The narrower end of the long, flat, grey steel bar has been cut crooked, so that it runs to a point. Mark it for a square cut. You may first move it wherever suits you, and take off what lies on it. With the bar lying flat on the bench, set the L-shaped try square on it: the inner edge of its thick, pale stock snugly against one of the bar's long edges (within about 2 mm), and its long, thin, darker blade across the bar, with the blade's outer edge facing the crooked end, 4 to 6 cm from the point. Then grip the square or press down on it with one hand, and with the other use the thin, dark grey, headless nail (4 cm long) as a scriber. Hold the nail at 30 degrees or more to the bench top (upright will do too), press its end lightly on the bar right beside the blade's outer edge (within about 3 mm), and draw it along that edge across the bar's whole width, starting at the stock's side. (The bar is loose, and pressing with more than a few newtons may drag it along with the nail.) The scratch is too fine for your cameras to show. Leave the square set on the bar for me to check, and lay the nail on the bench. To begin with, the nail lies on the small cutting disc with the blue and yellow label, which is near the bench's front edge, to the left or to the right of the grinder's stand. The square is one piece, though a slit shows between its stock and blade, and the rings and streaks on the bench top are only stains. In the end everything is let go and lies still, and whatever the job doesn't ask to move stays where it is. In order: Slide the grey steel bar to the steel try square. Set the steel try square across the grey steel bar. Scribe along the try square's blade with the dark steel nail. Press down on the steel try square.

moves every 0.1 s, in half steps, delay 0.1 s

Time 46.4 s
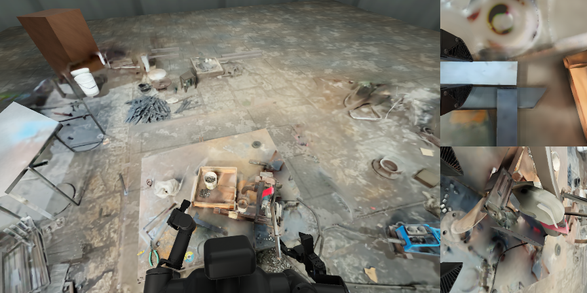C547 R584772339479558579596499527108e578729206 L434827368507598516593500462032e434765286

L511502494
L512502496
L510502497
L509502495
L508502497
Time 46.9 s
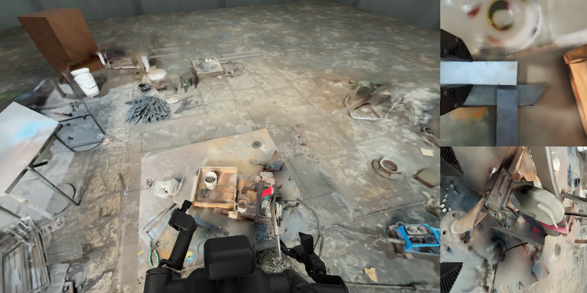C547 R584772339479558579596499527108e578729206 L435827368506599516593500462032e435765286

L506502497
L504502499
L504502499
L504502497
L504502497
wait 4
L502502500500500500516
L500502500500500500516
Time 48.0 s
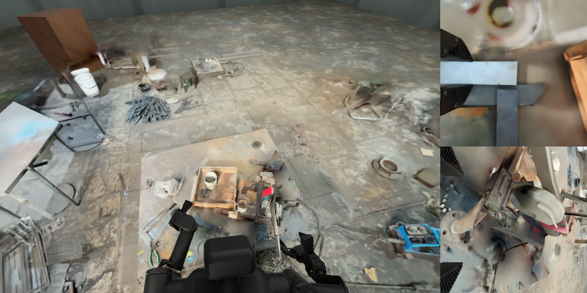C547 R584772339479558579596499527108e578729206 L436827367506599516592500462033e435765286

L500500500500500498514
L498500500500500500506
L496498501
L496498501
hold
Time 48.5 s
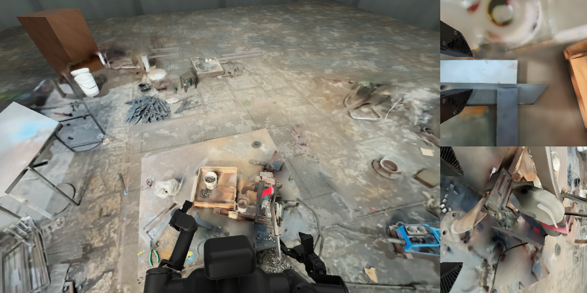C547 R584772339479558579596499527108e578729206 L436827367507599516592500462046e435765286

hold
L500488500502502498500
L500476500504504497500
Re527472494 L499466496506512499500
Re538464494 L502462490506520497500
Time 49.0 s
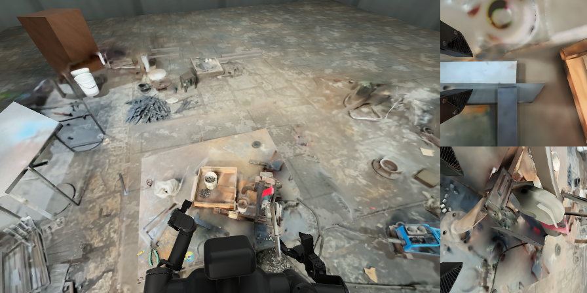C547 R584772339479557579596499527108e579728206 L436824367509598517591499459046e433765284

R501506496 L501474478504530497500
L501486469504536499500
R500504500e534462497 L503494465502538500500
R496508499e544450495 L501494465502538498500
R491524491498496502493 L499492466504536497500
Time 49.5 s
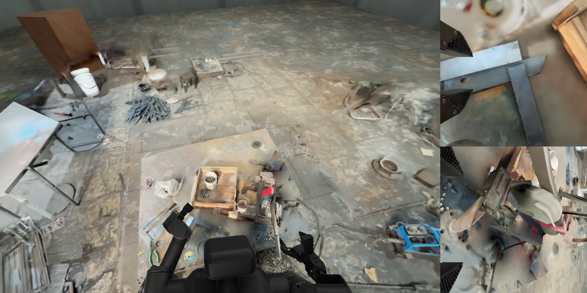C547 R584772339479557579596498527108e584723205 L438819361516597517576499435047e423764275

R489528494500494502492 L499492466504536499500
R491530493500496502488e531468501 L501494465502538500500e438476465
R489530494500496502491e537464504 L499494466502538498500e433470470
R488534490500496502490 L497492466502538500500
R489532492500496502493 L499494466502538500500
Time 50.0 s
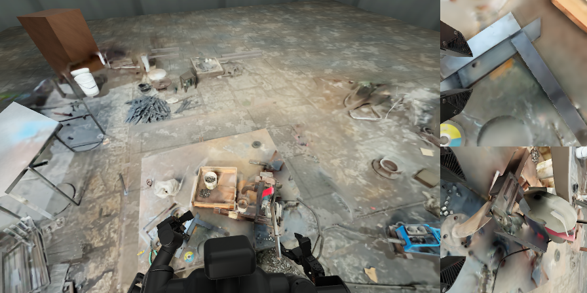C547 R582778338475556579595498531096e590717205 L439817353524596512549499413047e410760266

R489530494501496504490e524486509 L499498468502536502500
R489528496501498504493e528486510 L497500470503536504500e449466482
R491532491500498502490 L497504470503538506500e446462490
R491530491500496502493 L496506472503538510500
R491530493501496504490 L499510470502538510494
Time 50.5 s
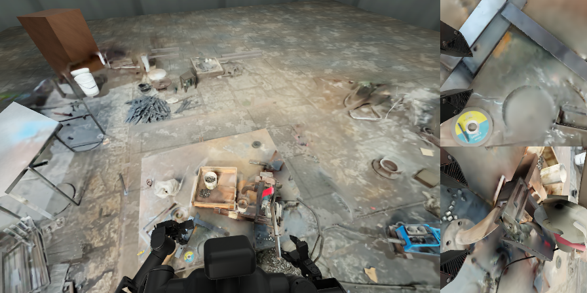C547 R579785337472555579594499535083e592716206 L439817346524597506518502402047e399753261

R491528497503498504493 L501508469501538508494
R491528497502498502490 L500508472501538508492
R491528495502498502492e518500509 L500508472501538508495
R491526495502498502489e518500511 L500508472501538508494e466466505
R493530493500496502492 L500508472503536508500e467466507
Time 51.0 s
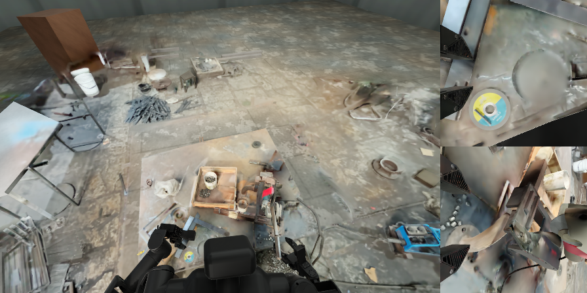C547 R577792336468553579592499538070e593718207 L439818339518598500484504401039e392746261

R493528495501496504490 L500508472503538508495
R495526497502498502493 L502508471501538508500
R493526497502498502490 L500508472501538508495
R493526495502498502493 L498506476503538508500
R495526495502498502490 L498506476503536508494
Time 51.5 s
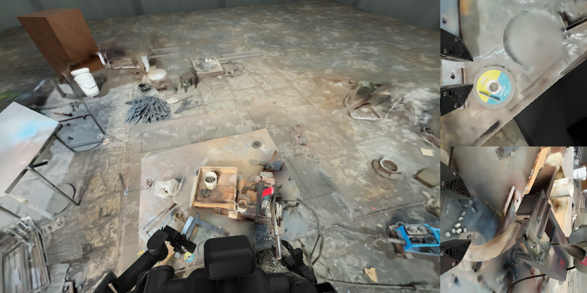C547 R574799335464552578591499542056e594722209 L439820331511599497452503413032e386739262

R495524495501498504493 L501506478501534508500
R500516498500500502495 L502504484501524506500
R502512500502500502493 L500504488501518504500
R502510498502500502494 L500504488503516504500
R502512498500502500495 L500504490503516504500
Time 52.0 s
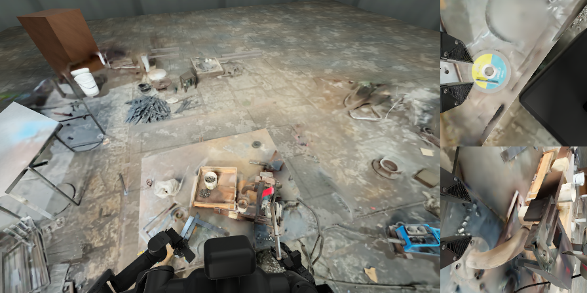C547 R572804334461550577589500545046e594725211 L439821327505600497433501426028e383736264

R502510498 L500502488500516502500
R502506498500502502500 L501502492500512502500
R504506497 L499502494500512502500
R504508499502500502500 L501502492500514502500
R504506499 L499502496500508502500
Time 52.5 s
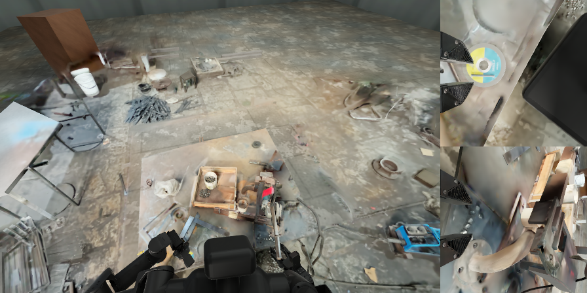C547 R571807333461550577589500546042e594726211 L439822324503600497424500435028e382735264

R506502499
R506498499
R506498499
R506498499
R506500499
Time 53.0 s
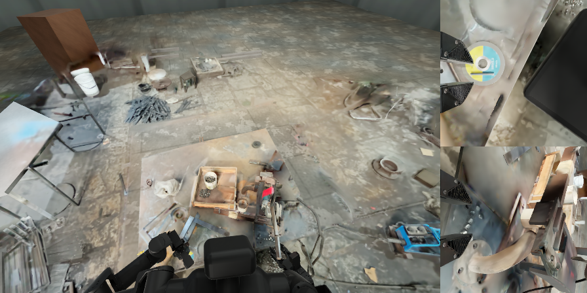C547 R571807334460550577589500546042e594726212 L439822324502600497422500437028e382735265

hold
hold
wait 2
L501502496502500500495
L505504493502500502495
L505504493
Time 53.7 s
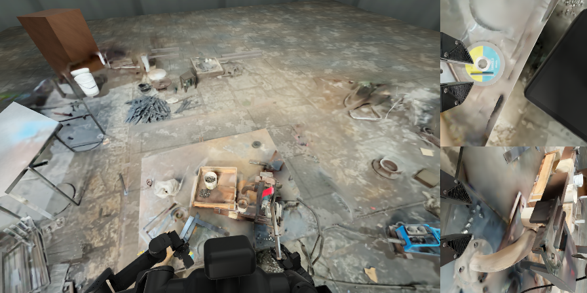C547 R572807333461550577589500545042e594726212 L439822324502600498422500437026e382735264

L509504493
L507504491500498500500
L508506489
L507504491
L509504491502498500495
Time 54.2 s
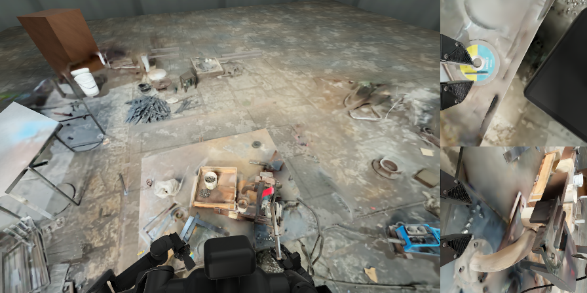C547 R572807333461550577589500545042e594726212 L440824322501600498423500436023e383736263

L509504491502498502495
L512506488
L507502493
L505504493502498500500
L505508493
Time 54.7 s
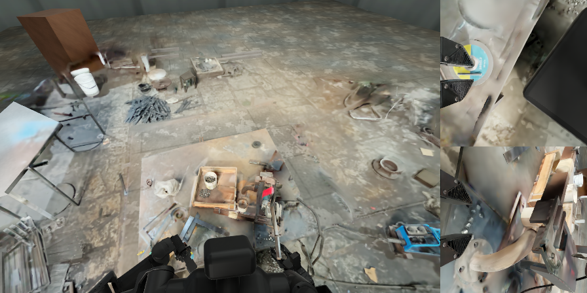C547 R572807333461550577589500545042e594726212 L441825321500600500423500436019e384737262

L507508491
L505508495
L502510500
L502510500
L502508500
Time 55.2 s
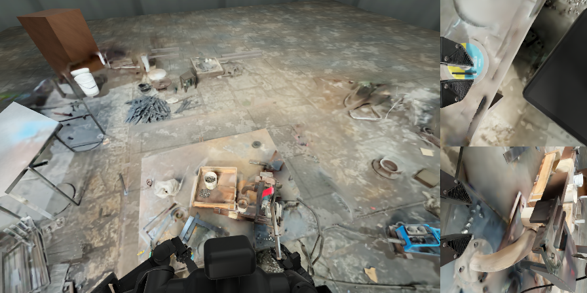C547 R572807333461550577589500545042e594726212 L442827320500600500424500435019e384737261

L502506500
L500506500
L500506502
L500500500
L500500500
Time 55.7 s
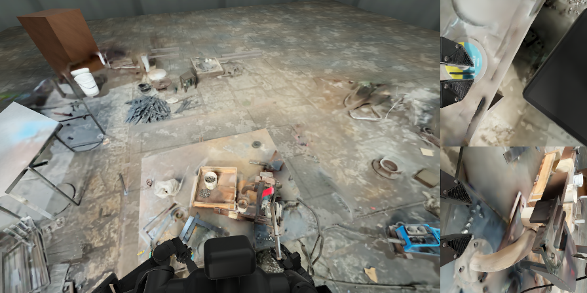C547 R572807333461550577589500545042e594726212 L442828320500600500424500435019e385738261

hold
hold
L500500500500500500481
L500500500500500500481
L500500500500500500487
hold
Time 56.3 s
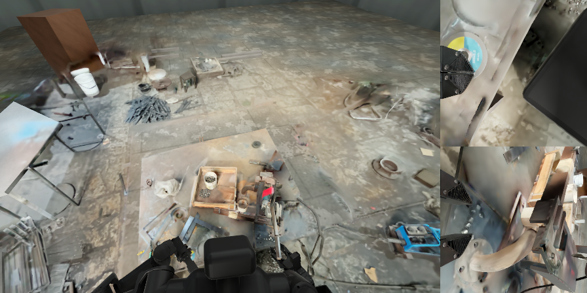C547 R572807333461550577589500545042e594726212 L442828320500600500424500435002e384738261

hold
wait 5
R494500501 L500490500
R488500502 L500480500
R459504510500494500491 L501470508500498498498
R436506520500490500491 L501466518497494494498
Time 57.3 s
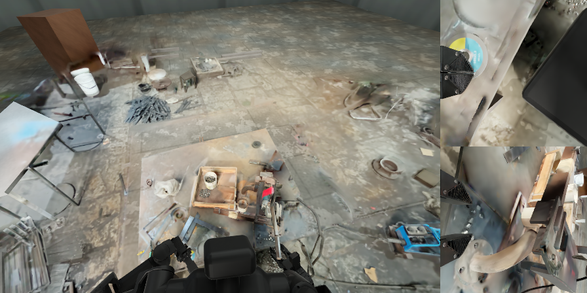C547 R570808334461550577589500545041e594727212 L442826320501600499424500435003e384737262

R440502519500490502493 L499472520499494494498
R438502519502492502490 L501482532499490492498
R432506520500490500492 L506490538496486486498
R421504524500488502494 L505492548496484486498
R448498520502492502500 L503494534499490492498
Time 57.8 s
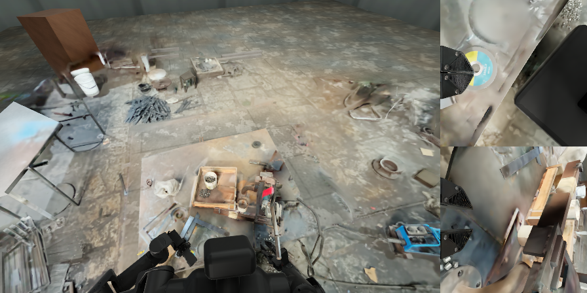C547 R555810338455551574585500552028e595732216 L444821325510599496430504429003e384737264

R446500518502494502491 L505494534497490490498
R436506520500492500492 L508494539494488485498
R421504524500488500494 L504494552496484484498
R448498518502492500500 L501494536498490490498
R448498518502492502492 L505494534497490490498
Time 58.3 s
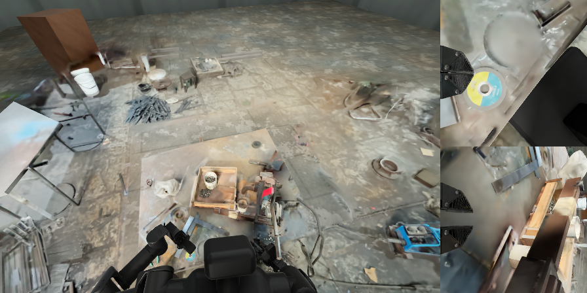C547 R541812342450551570581500558019e594739222 L445820334521598493439507421003e386740268

R436504520502492502492 L508494539494486487498
R425506524502490502494 L508494549494484485498
R448502516500494500500 L503494534498490490498
R450502518500492500495 L503494534498488490498
R437504522500490500495 L508494539494486487498
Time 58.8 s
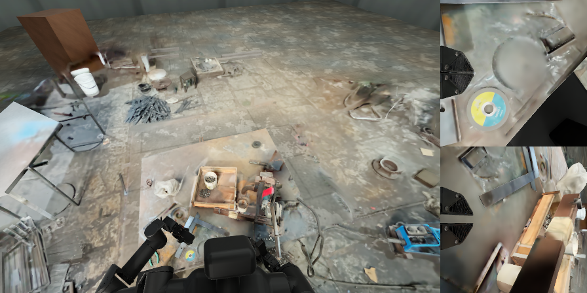C547 R528813346446550567578500563011e592746228 L447820342532594491448510415003e390744272

R423504526502490502500e471540535 L507494547494484485498
R446500516502494502500e475528522 L503494534497490490498
R448502516500494502495 L503494532497490490498
R441508521498492500500 L508492539496486484498
R426506530500490500500 L507492547495484483498
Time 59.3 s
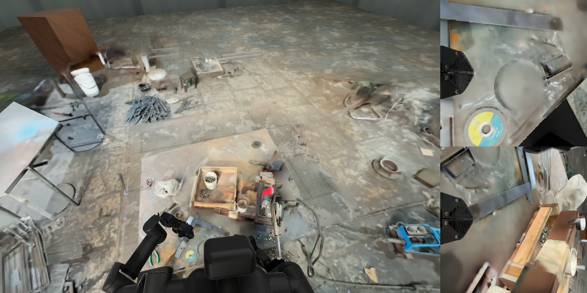C547 R514815350441550563573500568001e587753235 L449819350543590491460510409003e393747277

R449500522502494500500 L503494534497490490498
R449502522500494500500 L505494534497490490498
R441508525500492500500 L508494539494486487498
R428504533500490500500 L507494545493484483498
R451502524500494500500e491518548 L505492532496490488498
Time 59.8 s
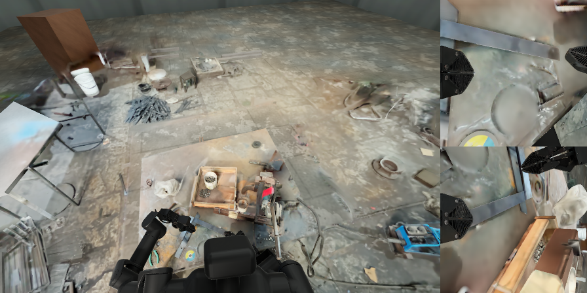C547 R500817356438551559569500573000e581760245 L450818359555583492472509404003e397749282

R449500526500494500500e491516550 L505494532497490490498
R441508525500492498500 L508492539496486486498
R428504533500492500500 L507492547494484485498
R451502522500494500500 L505494532497490490498
R451502524502494500500e488510552 L507492533496490488498
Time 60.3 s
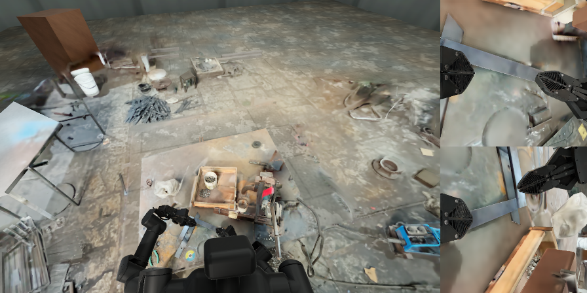C547 R487819362435552555565500576000e575765257 L452817368564577495484507402003e402751288

R439508525500492498500e483510563 L508492539496486484498
R432506531500490498500 L507492545494484485498
R453500523500494500500 L505494532497490490498
R466506515500496500500 L505494536496488488498
R472514512500496500500e496500539 L506494540496486484498
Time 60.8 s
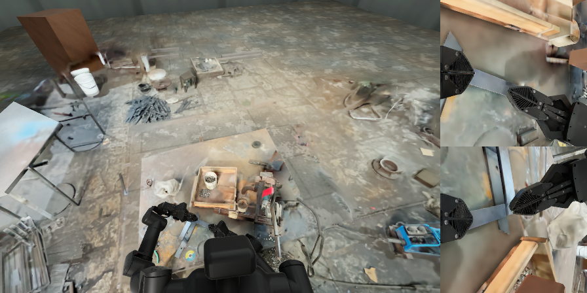C547 R475821368433553552561500579000e570767269 L453817376572569499495503400003e407751294

R469512511e501498544 L506494542496486484498
R483508509 L504494526497492490498
R492508503 L498502516499494494498
R498510500 L496510513
R498510498e513496516 L496512513499496496498
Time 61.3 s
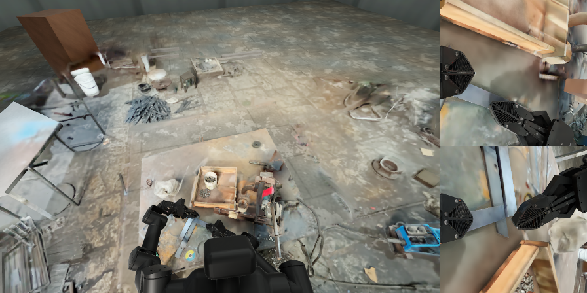C547 R471824370432553551560500580000e570767275 L454817382578563503504500400003e411751300

R498506498e515496520 L498508512
R500504500 L499504508
R500504498 L499504504
R500506498 L498508502
R502508498 L496510503
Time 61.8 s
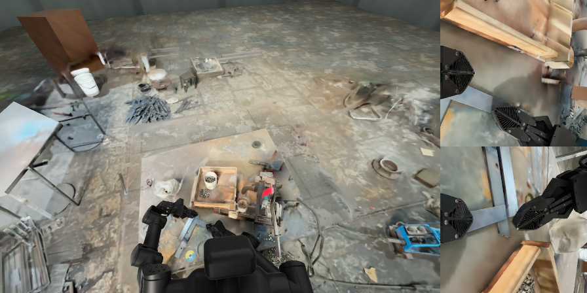C547 R471825370431552551560500580000e572766277 L453820384578562504505500400003e413750303

R502510498e513496516 L498506502
R501508496e513496516
R501508496
R501508496
R503508495
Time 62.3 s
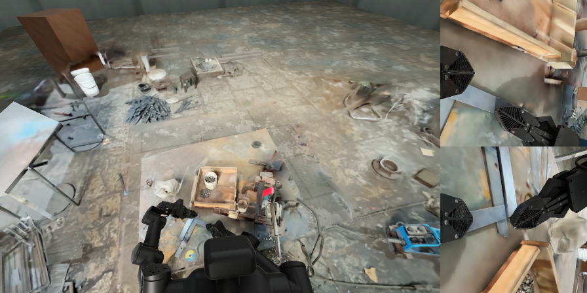C547 R470825370431551551560500580000e573766279 L452821384578562504505500400003e413749305

R503508495
R503508495
R501508496
R501508496
R501508496 L500502498
R501508496 L501506496
R501508496 L501506496
R501508496 L499508496
R501508496 L500506498
R501508496 L500504498
R501508496 L500504500
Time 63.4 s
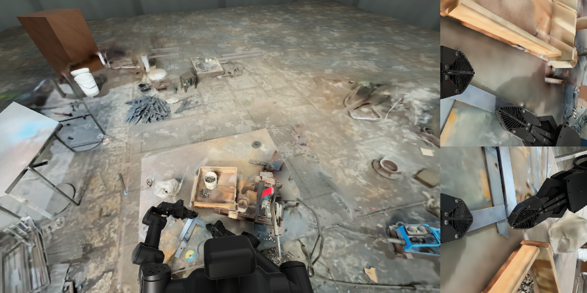C547 R470825370431552551560500580000e573766279 L452822384579562504505500400003e414749305

R501508496 L500504500
R501508496 L500504500
R501508496 L500504498
R501508496 L500506498
R501508496 L500506498
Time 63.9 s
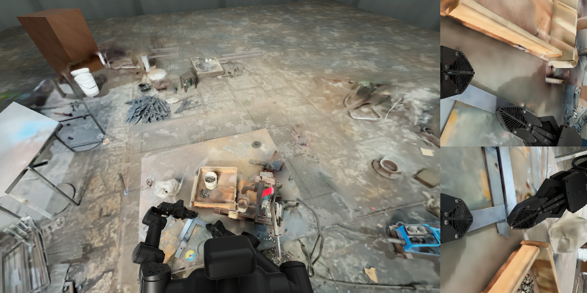C547 R470825370431552551560500580000e573766279 L452823384579562504505500400003e414749306

R501508496 L500504500
R501508496 L500504500
R501508496 L500500500
R501508496
R501508496
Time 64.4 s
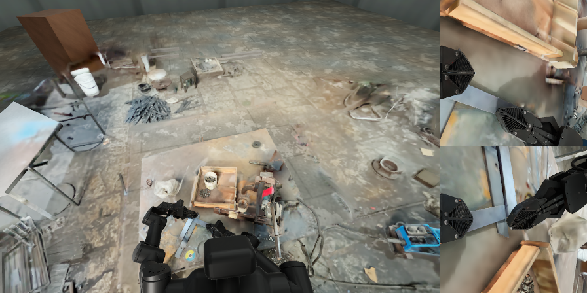C547 R470825370431552551560500580000e573766279 L453823384579562504505500400003e415749307

R501508496 L498502498
R501508496 L498502498
R501508496 L496502499
R501508496 L495502497
R501508496 L495502497
R501508496 L495502497
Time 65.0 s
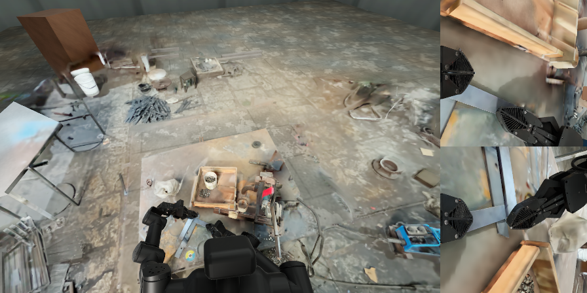C547 R470825370431552551560500580000e573766279 L452823384579562504505500400003e415749306

R501508496 L495502497
R501508496 L493502495
R501508496 L493502495
R501508496 L495502497
R501508496 L497502496
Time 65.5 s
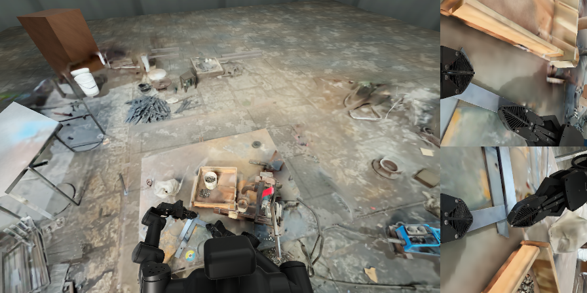C547 R470825370431552551560500580000e573766279 L451823383579562504505500400003e414749306

R501508496
R501508496
R501508496
R501508496
R501508496
R501508496
R501508496
R501508496 L502502498
R501508496 L504502497
R504508497 L508502497
R504508497 L510500497
R502508498 L511500494
R504508497 L510502497
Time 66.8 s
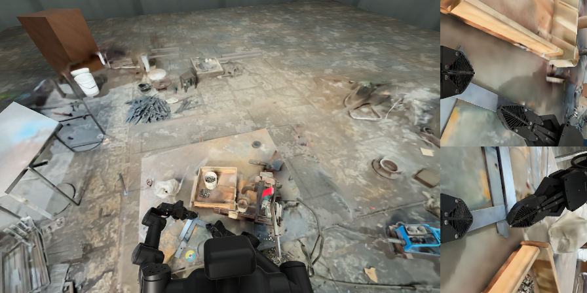C547 R470825370431552551560500580000e573766279 L452823383579562504505500400002e414749305

R504508497 L510502497
R504508497 L512502496
R504508497 L512500496
R504508497 L510502497
R504508497 L510502497
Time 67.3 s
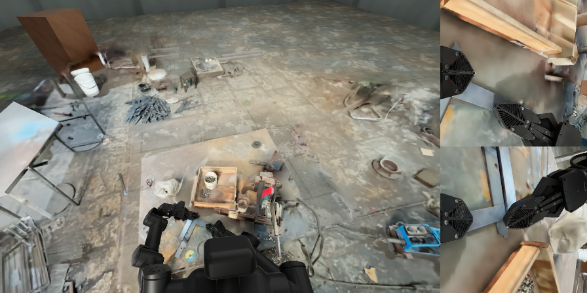C547 R470825370431552551559500580000e573766279 L454823382579562504505500400002e413751302

R504508497 L512500496
R504508497 L512502496
R504508497 L512502496
R504508497 L510500497
R504508497 L510502497
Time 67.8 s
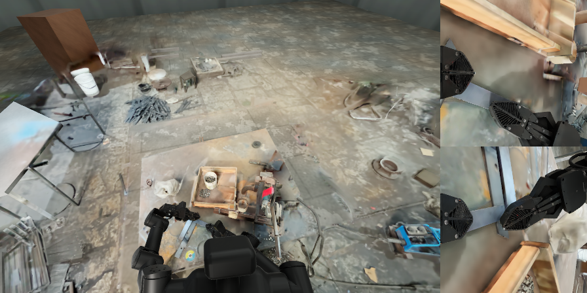C547 R470825370431552551559500580000e573766279 L456823381579562504505500400002e413752300

R504508497 L506502499
R504508497 L502500500
R504508497
R504508497
R504508497
